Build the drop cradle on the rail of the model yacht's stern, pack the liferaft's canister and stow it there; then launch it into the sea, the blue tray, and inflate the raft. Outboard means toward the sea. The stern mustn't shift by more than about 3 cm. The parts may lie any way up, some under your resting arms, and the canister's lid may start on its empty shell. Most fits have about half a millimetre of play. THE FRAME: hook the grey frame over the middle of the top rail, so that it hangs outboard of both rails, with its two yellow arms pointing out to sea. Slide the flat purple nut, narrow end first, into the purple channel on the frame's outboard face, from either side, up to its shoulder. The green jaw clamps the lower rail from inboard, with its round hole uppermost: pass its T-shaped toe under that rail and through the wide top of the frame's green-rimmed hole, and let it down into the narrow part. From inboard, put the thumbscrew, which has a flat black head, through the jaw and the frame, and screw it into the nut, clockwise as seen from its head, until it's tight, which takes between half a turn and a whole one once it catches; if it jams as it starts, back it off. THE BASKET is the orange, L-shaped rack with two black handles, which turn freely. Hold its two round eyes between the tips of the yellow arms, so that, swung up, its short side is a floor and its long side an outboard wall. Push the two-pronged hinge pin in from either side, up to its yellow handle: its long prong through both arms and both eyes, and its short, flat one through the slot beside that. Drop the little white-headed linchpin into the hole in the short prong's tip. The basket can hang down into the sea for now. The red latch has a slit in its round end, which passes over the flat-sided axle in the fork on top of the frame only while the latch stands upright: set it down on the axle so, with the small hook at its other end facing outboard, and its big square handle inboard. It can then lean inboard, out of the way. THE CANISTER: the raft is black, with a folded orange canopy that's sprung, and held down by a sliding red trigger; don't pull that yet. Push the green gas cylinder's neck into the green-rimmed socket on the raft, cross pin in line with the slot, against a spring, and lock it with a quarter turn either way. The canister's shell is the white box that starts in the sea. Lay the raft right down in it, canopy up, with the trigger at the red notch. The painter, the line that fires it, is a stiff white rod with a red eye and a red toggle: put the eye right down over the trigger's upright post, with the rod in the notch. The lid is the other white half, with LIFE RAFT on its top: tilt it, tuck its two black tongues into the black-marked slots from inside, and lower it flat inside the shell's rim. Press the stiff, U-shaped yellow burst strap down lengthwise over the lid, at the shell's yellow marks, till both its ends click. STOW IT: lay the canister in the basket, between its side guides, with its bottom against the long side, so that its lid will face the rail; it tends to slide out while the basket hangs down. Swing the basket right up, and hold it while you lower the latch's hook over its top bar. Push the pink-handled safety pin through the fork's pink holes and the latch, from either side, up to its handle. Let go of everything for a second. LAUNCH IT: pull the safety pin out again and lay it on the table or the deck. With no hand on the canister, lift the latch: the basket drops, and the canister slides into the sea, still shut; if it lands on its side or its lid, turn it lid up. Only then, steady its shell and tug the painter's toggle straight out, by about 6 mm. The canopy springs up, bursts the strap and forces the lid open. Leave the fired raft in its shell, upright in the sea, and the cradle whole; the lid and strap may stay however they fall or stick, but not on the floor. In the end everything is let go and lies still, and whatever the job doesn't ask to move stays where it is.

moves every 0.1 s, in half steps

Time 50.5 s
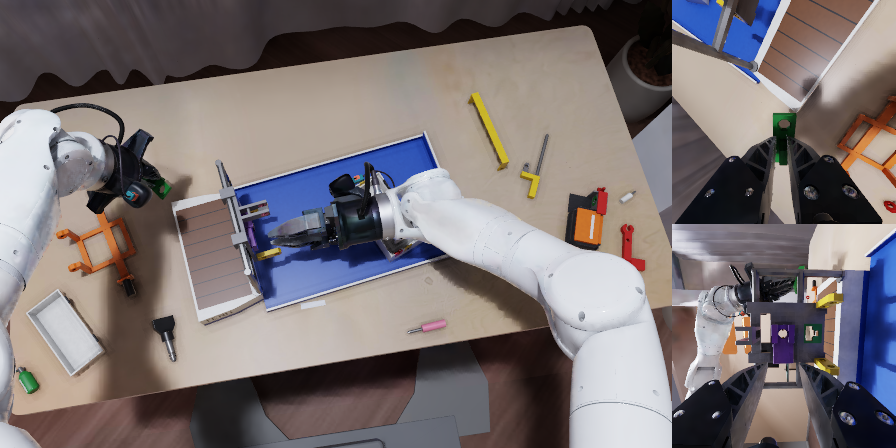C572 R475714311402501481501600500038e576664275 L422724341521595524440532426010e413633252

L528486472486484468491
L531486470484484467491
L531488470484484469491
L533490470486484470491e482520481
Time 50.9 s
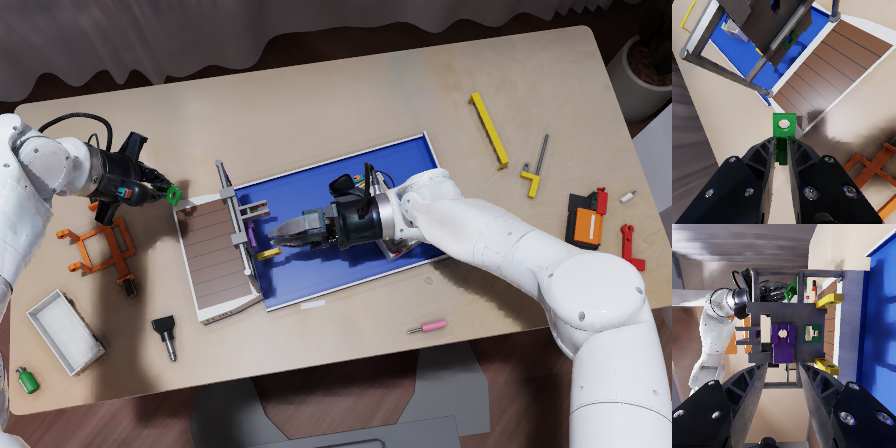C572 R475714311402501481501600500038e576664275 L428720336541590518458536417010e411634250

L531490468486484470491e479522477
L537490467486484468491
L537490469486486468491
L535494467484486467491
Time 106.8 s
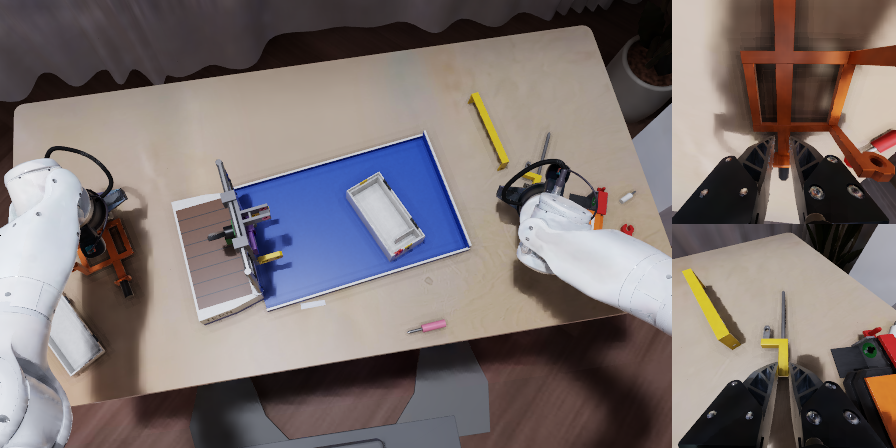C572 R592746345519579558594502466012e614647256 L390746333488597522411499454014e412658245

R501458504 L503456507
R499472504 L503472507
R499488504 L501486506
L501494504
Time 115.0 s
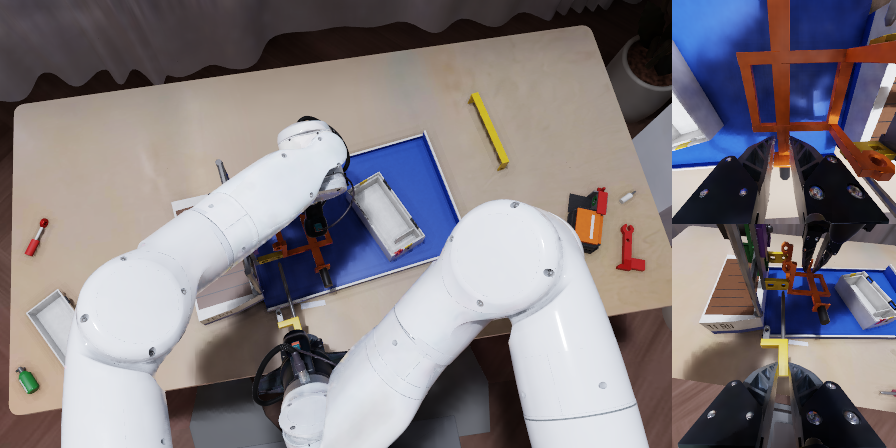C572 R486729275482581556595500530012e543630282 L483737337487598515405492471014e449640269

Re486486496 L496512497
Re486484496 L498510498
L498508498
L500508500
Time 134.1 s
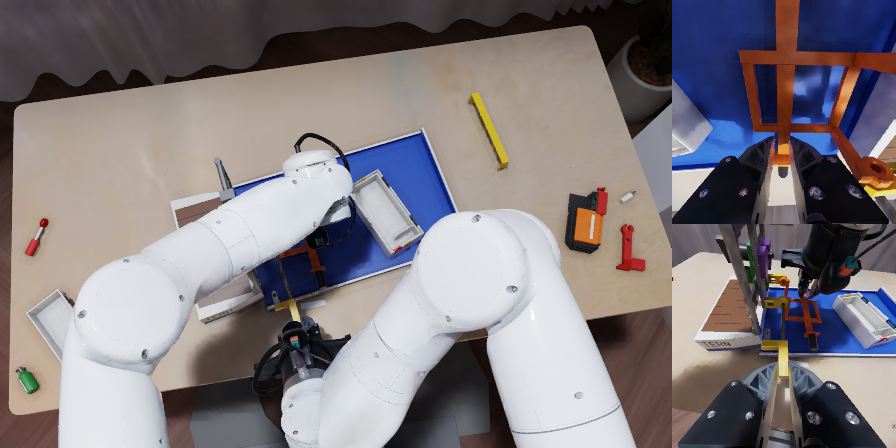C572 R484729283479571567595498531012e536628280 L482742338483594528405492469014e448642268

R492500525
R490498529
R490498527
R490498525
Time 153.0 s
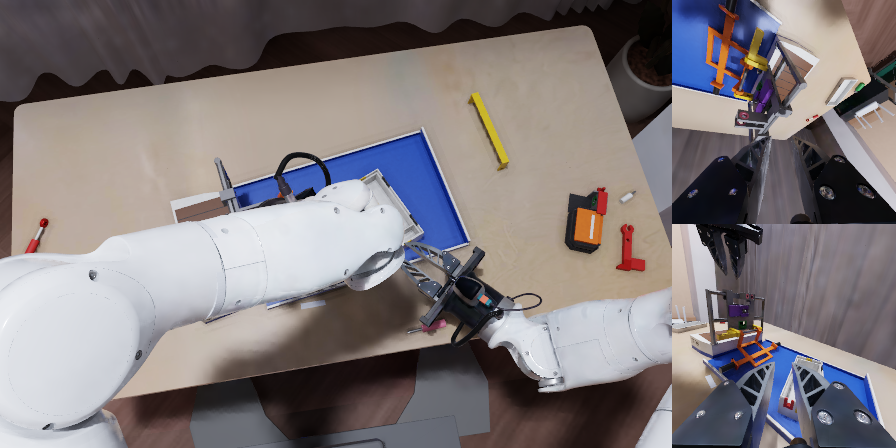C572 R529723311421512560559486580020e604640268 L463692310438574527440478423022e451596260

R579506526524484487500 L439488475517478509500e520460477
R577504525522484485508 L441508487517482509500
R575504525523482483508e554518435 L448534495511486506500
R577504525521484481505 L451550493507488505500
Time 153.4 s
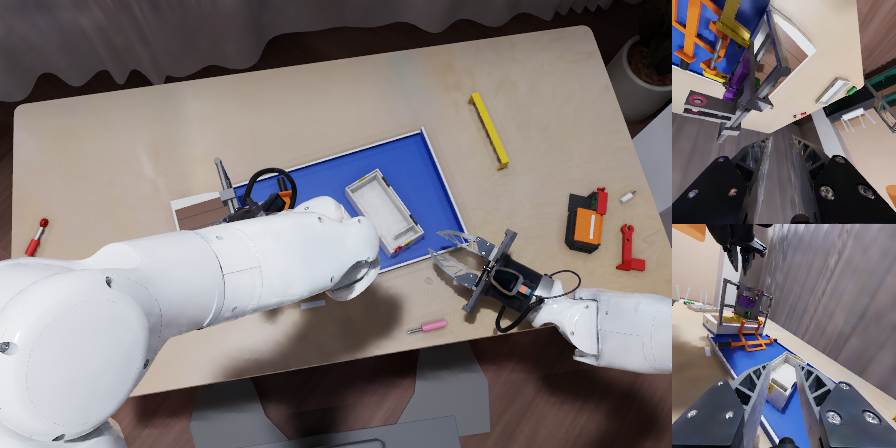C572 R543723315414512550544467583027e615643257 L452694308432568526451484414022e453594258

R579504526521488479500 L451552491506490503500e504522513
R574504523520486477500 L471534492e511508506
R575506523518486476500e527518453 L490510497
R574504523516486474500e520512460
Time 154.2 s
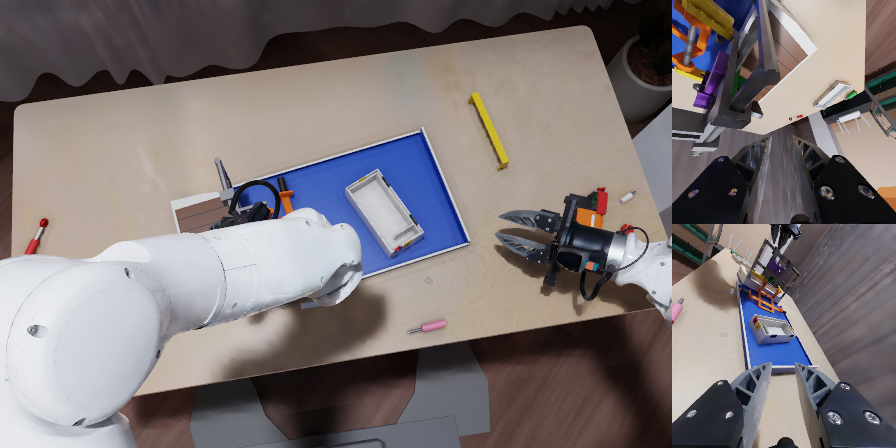C572 R569726322413535535508439579028e622645245 L448700307430567525454485412022e454596260

R571502524511490465500 Le517492496
R570500522509492465500 L497498504
R567500524507494463500
R566502522503494462500
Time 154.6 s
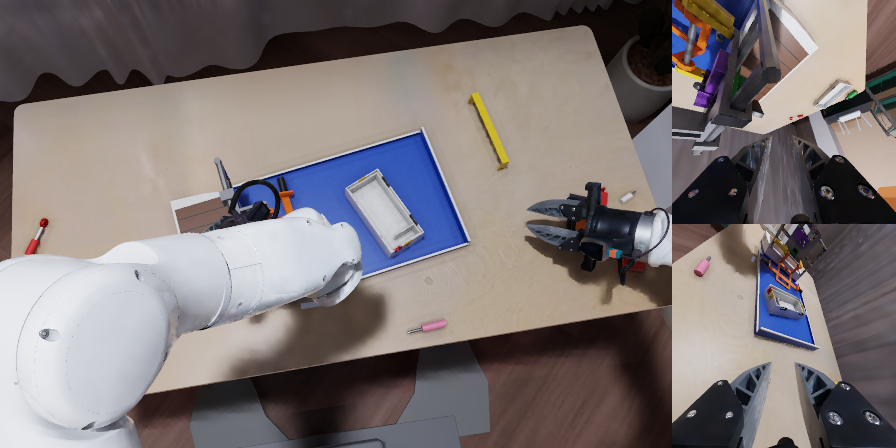C572 R584727327424557532483436575028e624641244 L448700307430567525454485412022e455595259

R566500522503494464500
R564500521503496462500
R564502521501498462500
R558500518499498464500
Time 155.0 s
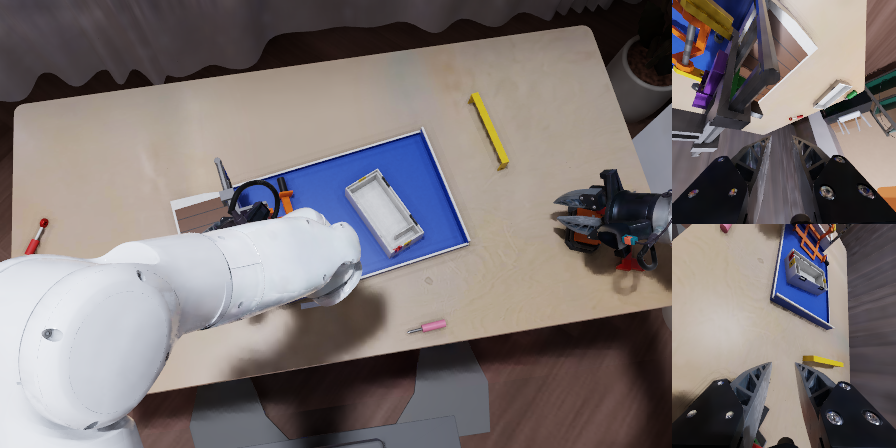C572 R597729331442576530463443573028e624638243 L448700307430567525454485412022e456595259

R558502518499500464500 Le515494496
R556500518497500463500e500500498 Le515492496
R554502516495500463500e497504504
R552504518495502465500
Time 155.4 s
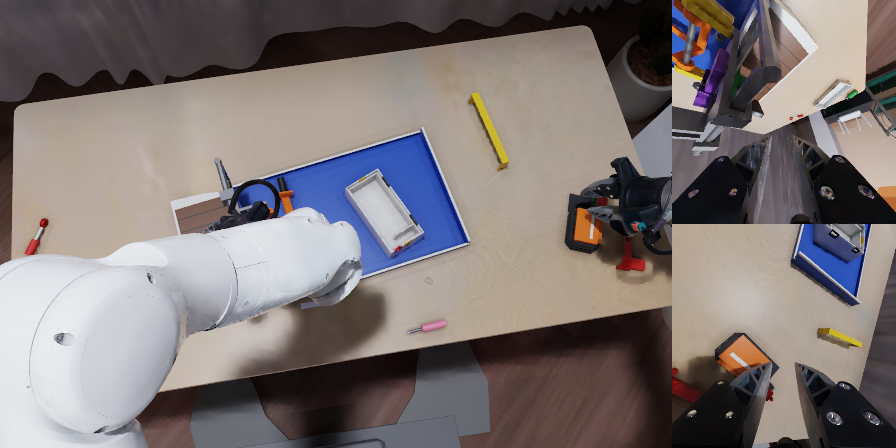C572 R608729335463588529451455574028e624638243 L448700307430567525454485413022e457594259

R550508515493502465500
R550506517493504465500
R550506515493504463500
R551510513491504462500
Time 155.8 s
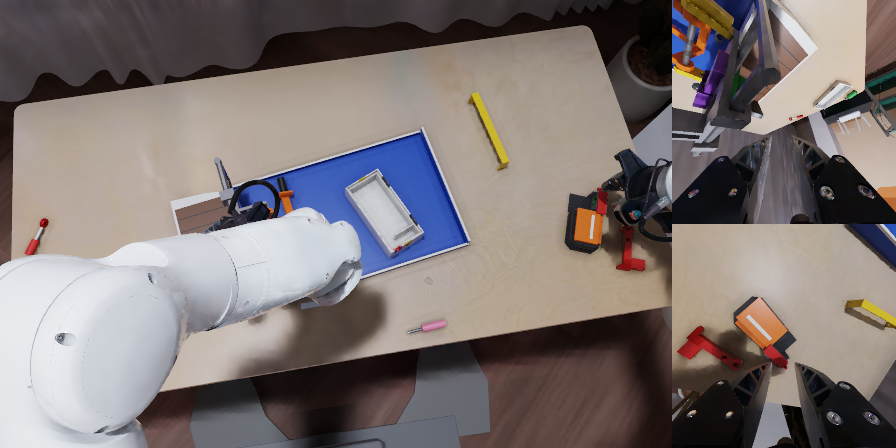C572 R621731338492597524442476578028e621637248 L448700307430567525454485412022e458594259

R550512515489506464500
R548518515491506466500 Le515494496
R541520512492506471500 Le517494496
R532520505491506478500
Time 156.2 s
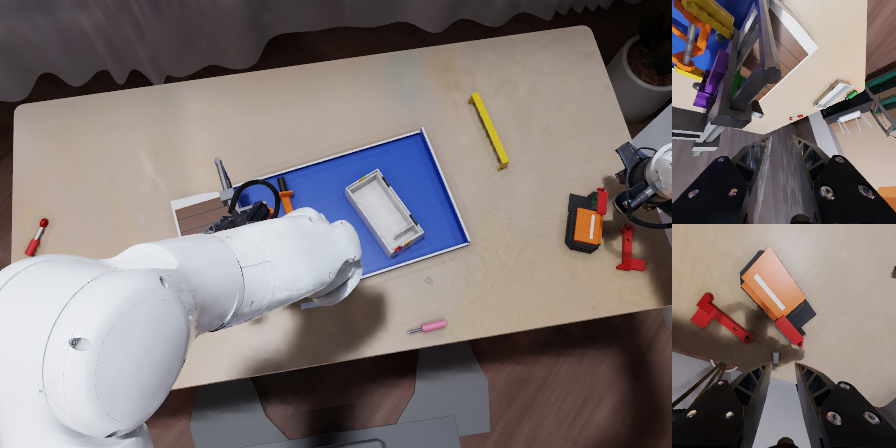C572 R630734341515597518443493582028e617638255 L448700307430567525454485412022e459593259

R518524501494502487500
R510526497497500493500
R507526495
R507520497498502498500
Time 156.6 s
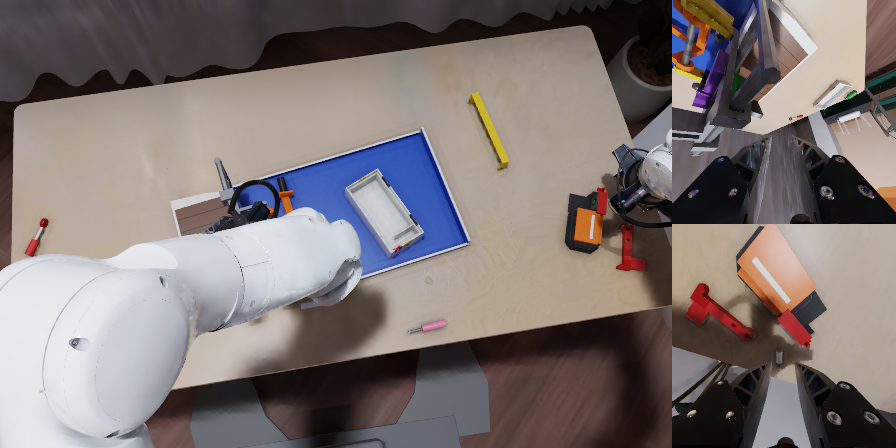C572 R632737342519597517443497582028e614640258 L448700307430567525454485412022e459593259

R505520497499502496500
R503520496 Le515494496
R505520495 Le517494496
R507516497496500497500
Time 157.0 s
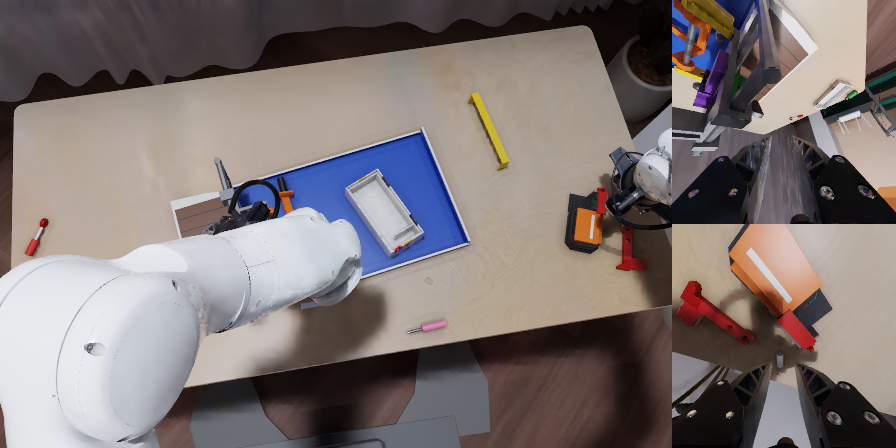C572 R633740342521597516444498583028e613641260 L448700307430567525454485412022e461592258

R503510496
R501506496
R503504494
R503504494
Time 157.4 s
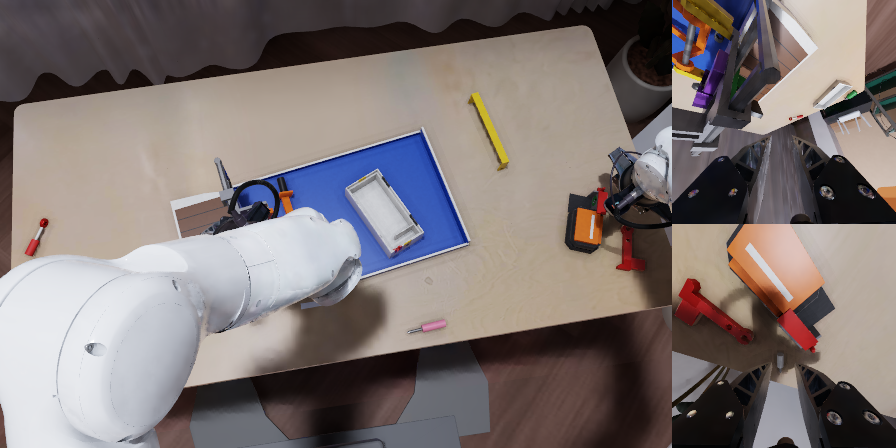C572 R633741342521596516443499582028e612642260 L448700307430567525454485412022e461592258

R501504494
R501504494
R501504496
hold
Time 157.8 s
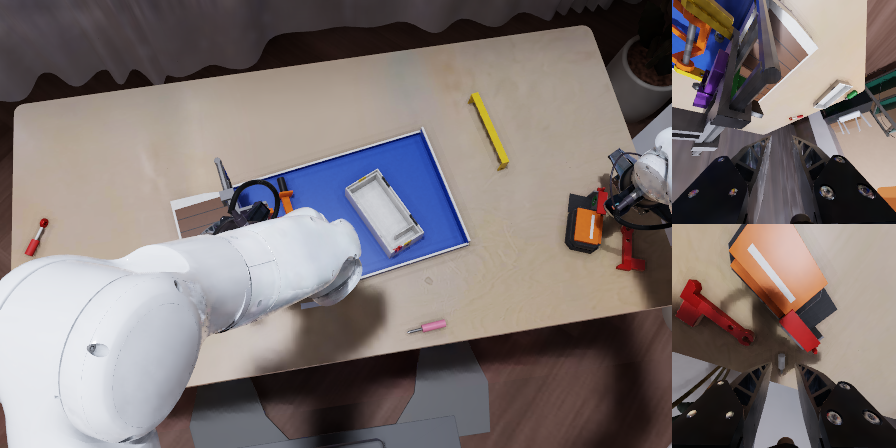C572 R633741342521597515444499583028e612642260 L448700307430567525454485412022e461592258

hold
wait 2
R502512500
R506522501
R506524501
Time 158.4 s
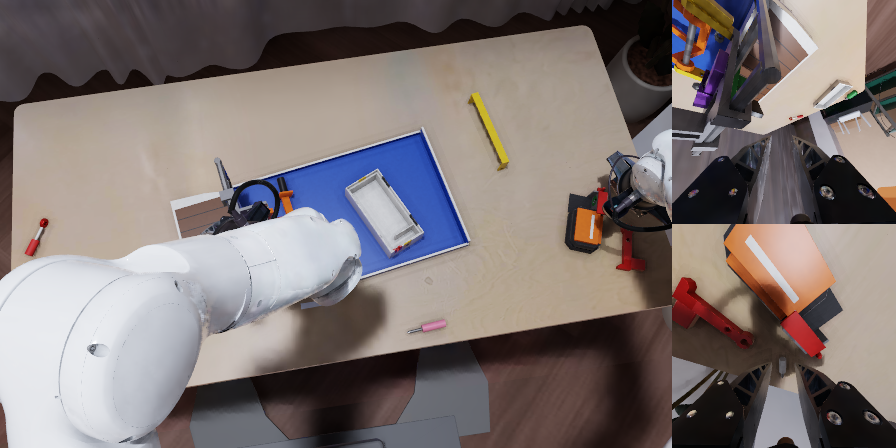C572 R633744342521597515444500583028e611644261 L448700307430567525454485412022e461592258

R506518503
R504514503
R504514503
R504514503
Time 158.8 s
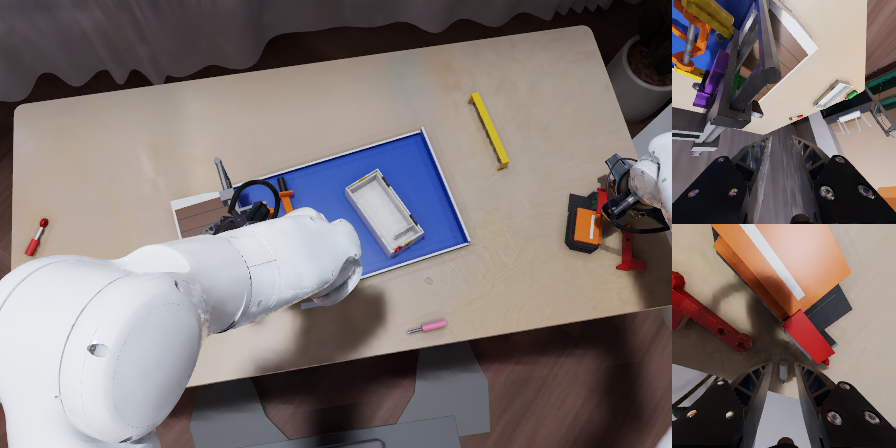C572 R634747342521597515444500583028e609646263 L448700307430567525454485412022e461592258

R502512502
R502510502
R502508502
R502504502500498500472
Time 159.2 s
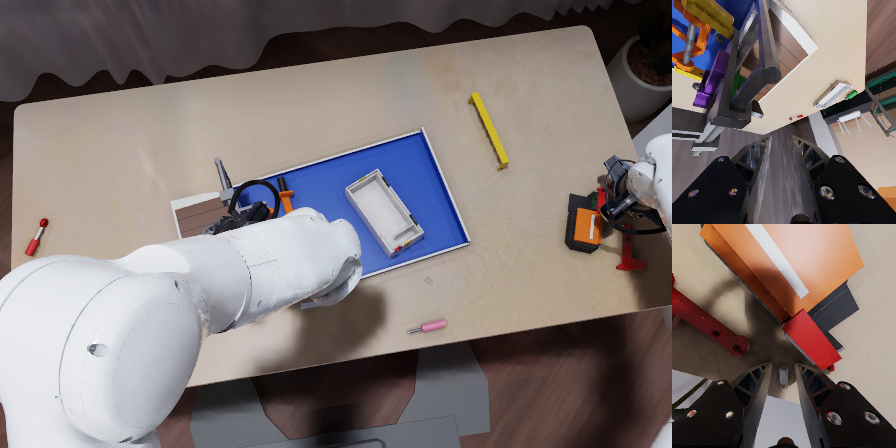C572 R634749342521597515443500582021e608647264 L448700307430567525454485412022e461592258

R502502502500498500472
R502500502500500500485
R500500500500500500492
R500500500500500500492
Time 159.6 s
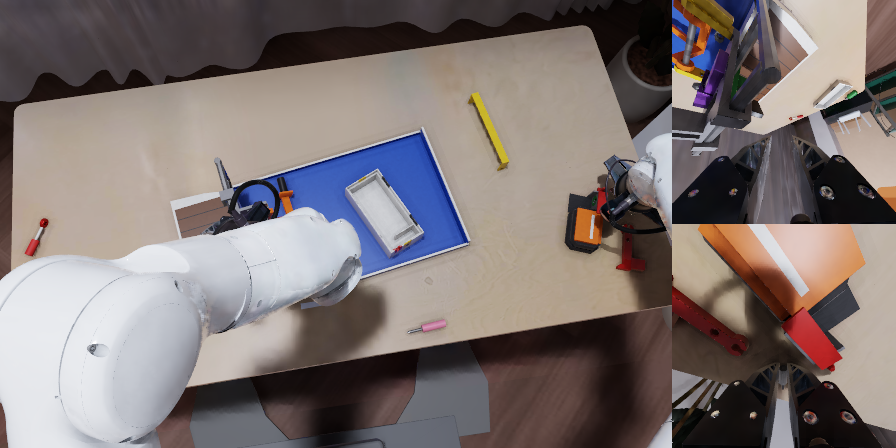C572 R635749343521597515443500582009e608647264 L448700307430567525454485412022e461592258

R500500500500500500492
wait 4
R500484500
R500470500
R501460504
R501458504
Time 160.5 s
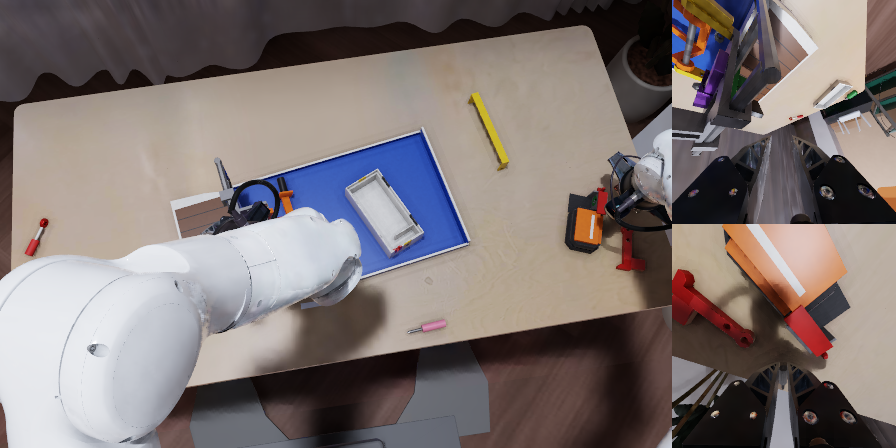C572 R635744342521597514443501582009e610644262 L448700307430567525454485412022e461592258

R499474504
R499488504
hold
R502496502
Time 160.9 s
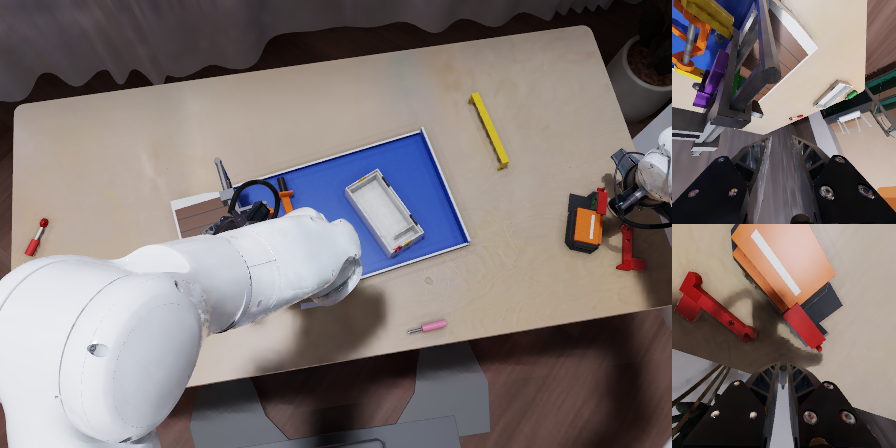C572 R634742342521597514443500582009e611643261 L448700307430567525454485412022e461592258

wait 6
R490482499499500504492
R480464497499502506492
R456466498498504514492
R436476495495504520492
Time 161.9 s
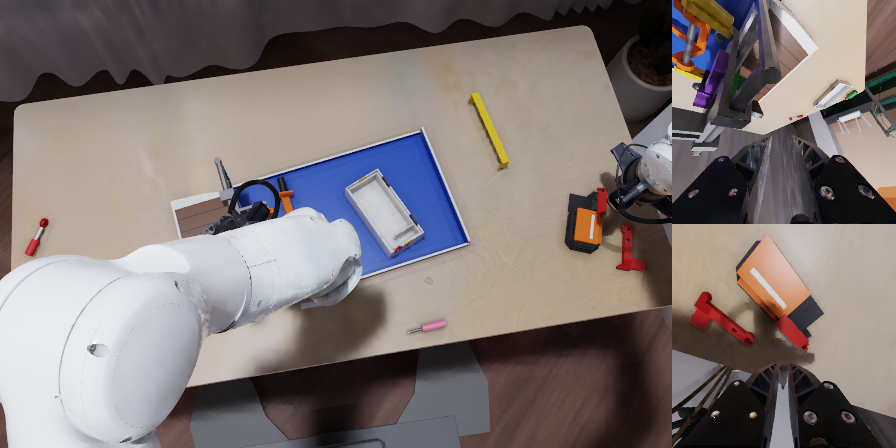C572 R629736341515598512445498583009e613640260 L448700307430567525454485412022e461592258

R430482492493504519492
R430484492493504519492
R430488492493506521492
R430490492493506521492
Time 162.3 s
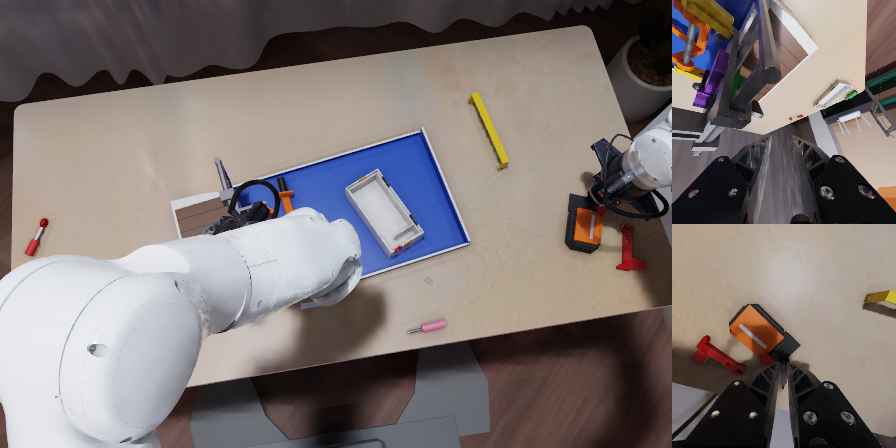C572 R615734339501600506449495586009e613639260 L448700307430567525454485412022e461592258

R428490494495504520492
R426490493495504520492
R428492492493504521492
R430492492493504521492e496514501
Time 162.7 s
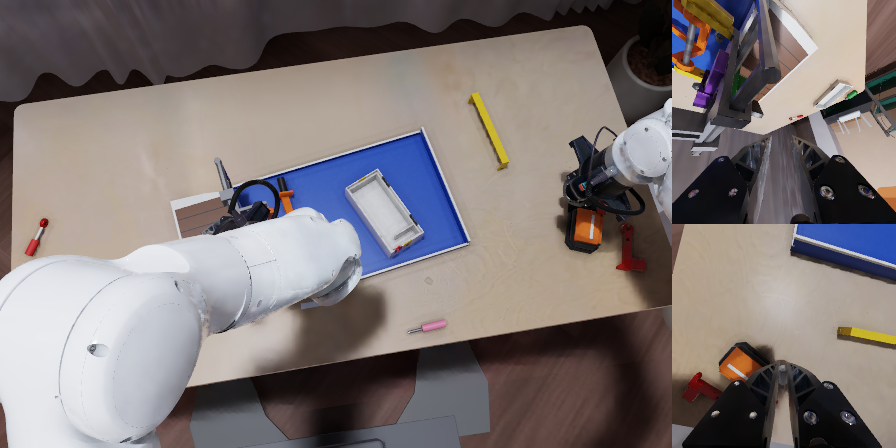C572 R600731337486599502453492588009e613639260 L448700307430567525454485412022e461592258

R429494490493504521492e496516501
R425494489493506521492
R429494488491506519492
R427494489493504521492
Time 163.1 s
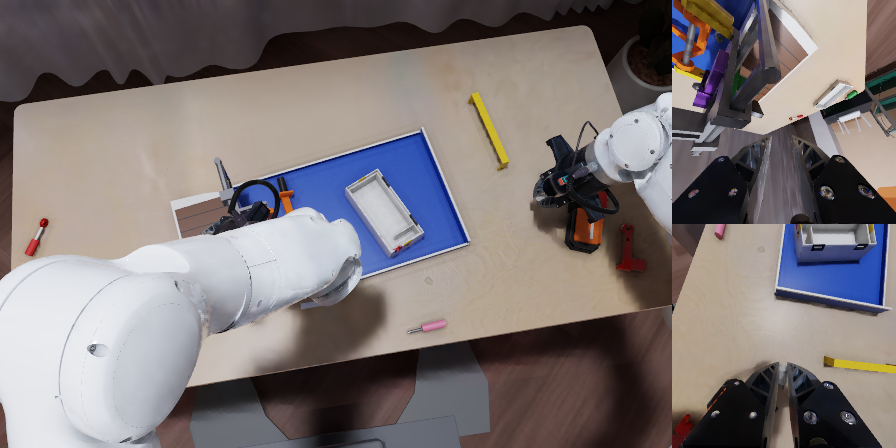C572 R586729335472596498459490590009e612641261 L448700307430567525454485412022e461592258

R427496489493504521492
R429496488493504519492
R427496485493504519492
R427494485493504519492
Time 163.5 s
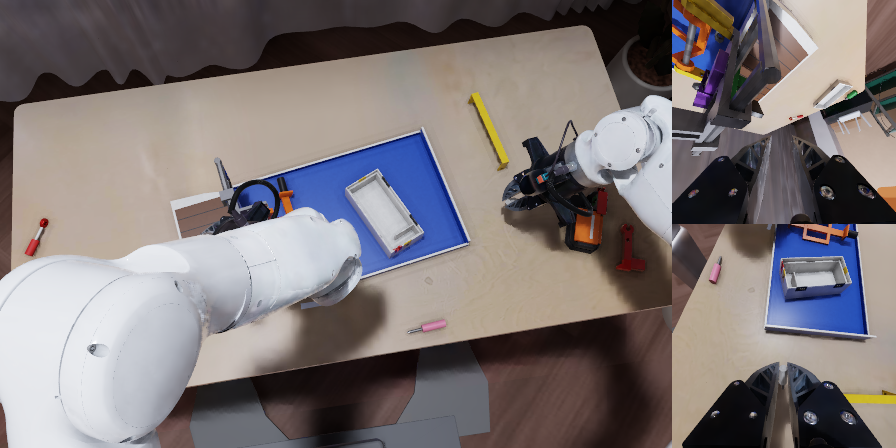C572 R572728333458591495464488592009e611642261 L448700307430567525454485412022e461592258

R427494487493504519492
R427494487493504519492
R427496485493504519492
R427496485493504519492
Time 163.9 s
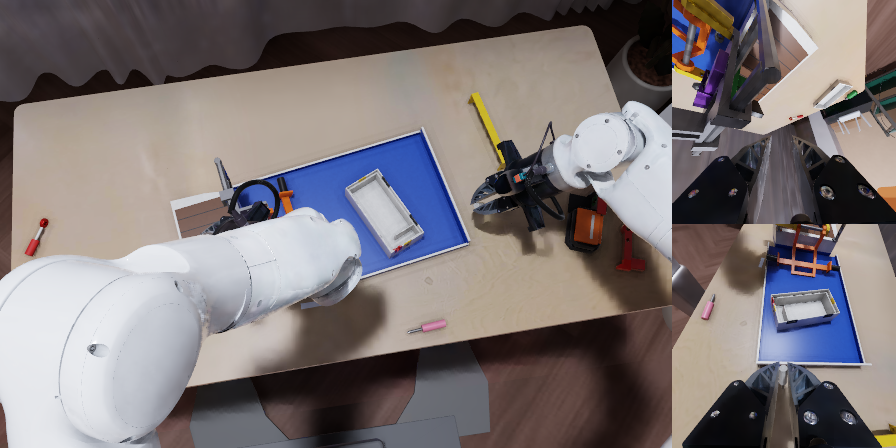C572 R558726331446584493469488594009e611644262 L448700307430567525454485412022e461592258

R427496485493504519492
R427496485493504519492
R430494484493504519492e492526501
R430494484493504517492e492528501
